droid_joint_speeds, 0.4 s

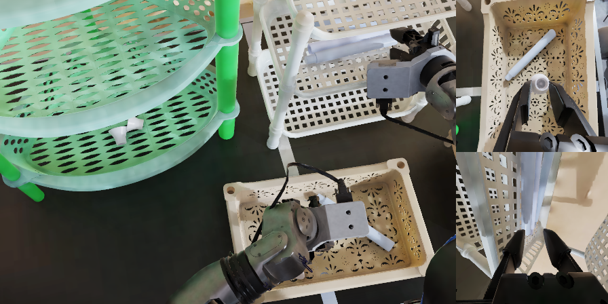R joints -77 -63 64 -15 -9 51 30, 422 -145 215, 86 9 -49, 49 8 87, 29. L joints -40 38 -50 -34 7 63 -58, 189 2 63, 2 -53 -85, -99 10 -9, 25. Camera 41 207 848, 37 -9 -92, -22 -98 1

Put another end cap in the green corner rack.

[-0.01, -0.22, -0.07, -0.34, 0.07, 0.09, 0.14, 0.63, -0.07, 0.48, 0.15, -0.06, 0.01, -0.30, -0.12, 1.00]
